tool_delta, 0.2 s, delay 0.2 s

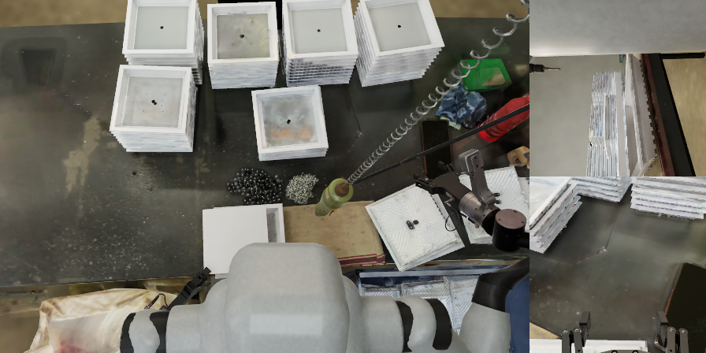R 443 1045 337, -36 59 73, 90 2 43, 71. L -157 1151 83, 66 0 75, 0 100 0, 10. Camera 1207, 0 96 30, 100 0 0

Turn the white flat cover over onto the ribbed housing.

L500506499500500500490
